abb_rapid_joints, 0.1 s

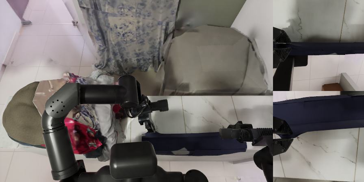R joints 102 -48 -103 -132 -7 2 63, 262 -519 144, 33 -5 -94, 95 -1 33, 9. L joints 55 167 74 -105 116 57 -19, 265 -102 143, -28 -33 -90, -96 1 30, 9. Camera 20 -28 1103, 45 1 -89, 0 -100 -1
T_ROB_R: MoveAbsJ [102.3,-48.3,-102.7,-131.7,-7.2,1.5,63.3], vmax, fine, tool0;
T_ROB_R: g_MoveTo 9.2;
T_ROB_L: MoveAbsJ [55.1,167.0,73.9,-104.6,115.6,56.8,-18.6], vmax, fine, tool0;
T_ROB_L: g_MoveTo 9.4;

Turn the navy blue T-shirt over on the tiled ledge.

T_ROB_R: MoveAbsJ [104.7,-60.2,-103.0,-128.9,-5.7,10.5,63.1], vmax, fine, tool0;
T_ROB_R: g_MoveTo 0.1;
T_ROB_L: MoveAbsJ [58.1,165.6,71.2,-103.0,106.6,54.3,-20.0], vmax, fine, tool0;
T_ROB_L: g_MoveTo 0.0;
